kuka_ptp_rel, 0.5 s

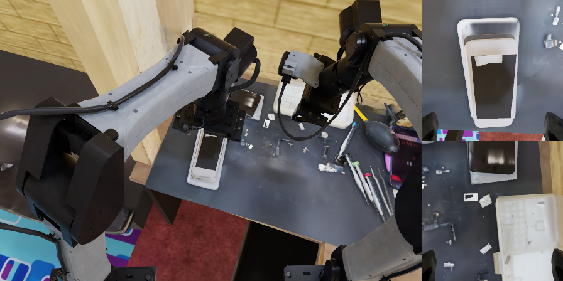R joints -2 99 76 -55 -18 -69, 363 -190 117, 22 30 -93, 92 -37 10, 93. L joints -37 112 92 -71 0 -23, 293 11 101, 0 0 -100, -24 -97 0, 84. Camera 0 15 703, 42 -1 -91, -2 -100 0

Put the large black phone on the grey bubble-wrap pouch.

END
